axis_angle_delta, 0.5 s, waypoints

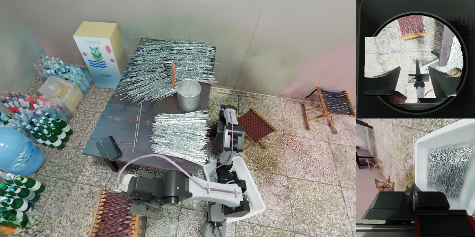R -150 28 305, -76 19 -62, 65 31 -70, 1. L 281 348 805, 49 -2 -87, -1 -100 2, 87. Camera 148 500 1594, 12 -56 -82, -98 -21 0

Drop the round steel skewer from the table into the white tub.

right position: -0.2 -0.4 0.4; rotation: -0.23 0.90 0.37 1.2; gripper: 0.0
left rotation: -0.06 -0.95 0.29 0.1; gripper: 8.7
